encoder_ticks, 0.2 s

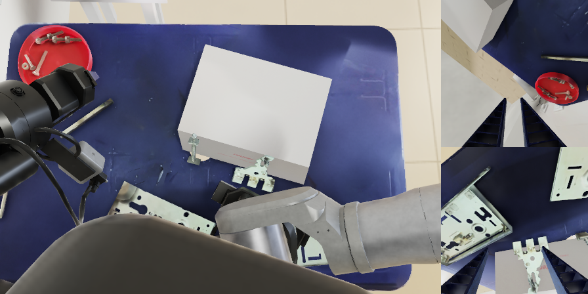R joints -79 -29 105 -117 -37 76 -138, 264 -45 49, 26 0 -97, 16 99 4, 83. L joints -57 91 -92 -143 4 53 115, 336 246 172, 59 -14 -80, -55 65 -52, 24. Camera 137 -16 906, 22 7 -97, 31 -95 0
1153,1718,3244,715,1631,2913,483,83,1400,3081,1004,417,2091,2651,3357,24

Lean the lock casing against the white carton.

1175,1641,3225,657,1612,2903,534,42,1400,3081,1004,417,2091,2651,3357,24
